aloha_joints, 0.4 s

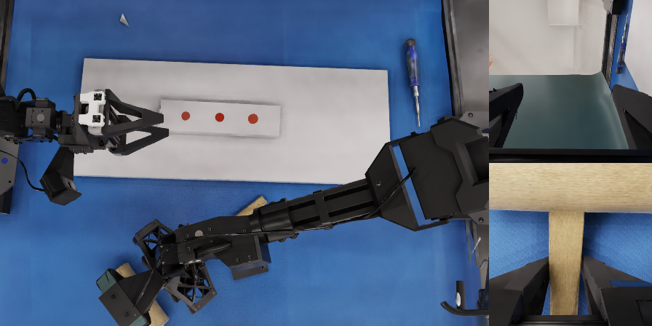R joints 16 47 -25 13 49 -31, -194 105 18, -23 26 -94, 75 66 0, 20. L joints 10 1 72 10 -75 87, 25 109 169, -1 -100 -3, 0 3 -100, 65. Camera -159 3 794, 21 -3 -98, 1 -100 4
[0.174, 0.018, 1.253, 0.173, -1.316, 1.518, 0.99, 0.279, 0.816, -0.439, 0.222, 0.849, -0.549, 0.30]

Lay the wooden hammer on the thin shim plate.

[0.174, 0.018, 1.253, 0.173, -1.316, 1.518, 1.00, 0.279, 0.816, -0.443, 0.222, 0.851, -0.549, 0.73]
